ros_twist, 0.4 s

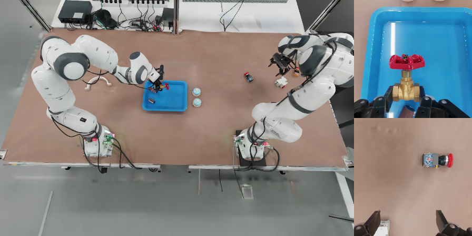R 496 -725 129, 1 14 -99, 87 49 8, 84. L 358 112 80, 0 -35 -94, -100 -2 1, 39. Camera -313 -11 1170, 37 0 -93, 2 -100 1

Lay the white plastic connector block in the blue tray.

right_twist: {linear: {x: -0.015, y: -0.118, z: -0.018}, angular: {x: -0.11, y: 0.00, z: 0.03}}
right_gripper: {position: 0.084}
left_twist: {linear: {x: -0.001, y: -0.001, z: -0.046}, angular: {x: 0.00, y: 0.00, z: 0.00}}
left_gripper: {position: 0.000}
